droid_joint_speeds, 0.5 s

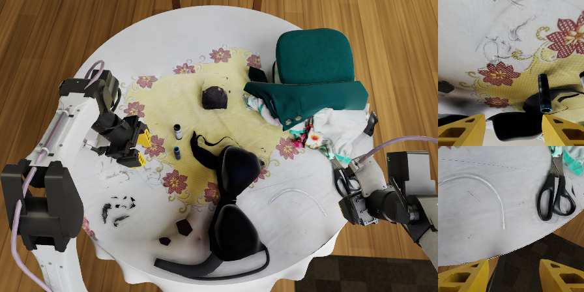R joints 4 74 59 -53 -8 -20, 286 -263 153, 36 18 -92, 43 -90 0, 39. L joints 0 125 107 -78 27 -85, 402 234 103, -8 -44 -89, 100 -8 -5, 43. Camera 32 34 904, 45 1 -90, 5 -100 1

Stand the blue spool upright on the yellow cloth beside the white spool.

[0.00, 0.00, 0.00, 0.00, 0.00, 0.00, 0.59, -0.10, -0.13, 0.19, -0.33, -0.50, 0.42, 0.53]
